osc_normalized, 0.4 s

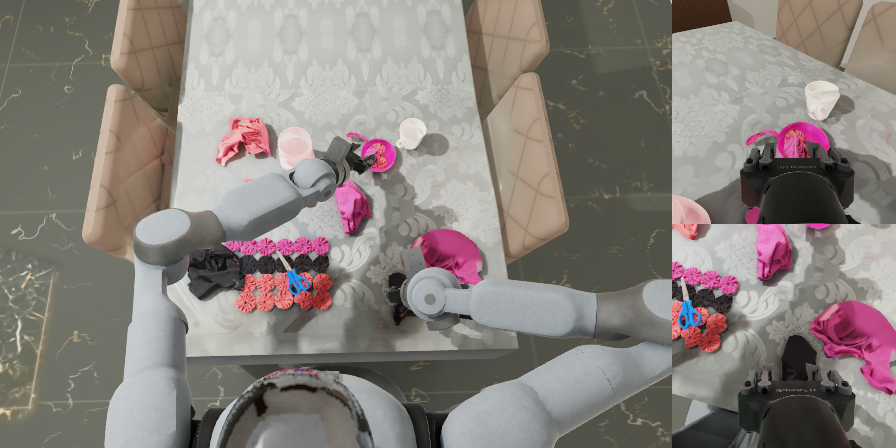R 298 -179 110, 24 7 -97, 26 -97 0, 49. L 695 -119 63, 61 -46 -65, -61 -79 -1, 48. Camera 56 -40 1236, 34 1 -94, -2 -100 -1

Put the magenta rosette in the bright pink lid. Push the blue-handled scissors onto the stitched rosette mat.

[0.000, 0.000, 0.000, 0.000, 0.000, 0.000, 0.03, -0.054, 0.039, 0.133, 0.000, 0.000, 0.000, 0.06]
